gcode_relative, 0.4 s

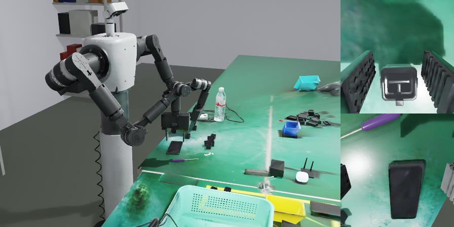R 377 -43 107, 0 1 -100, -98 -18 0, 80. L 353 352 29, -32 0 -95, -1 100 0, 42. Camera 950 -1675 877, -32 88 -34, 94 35 0

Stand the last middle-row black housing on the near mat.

T2 G91 G1 X18.3 Y-0.8 Z35.1 A-0.1 B-0.1 C0.1 S42.0
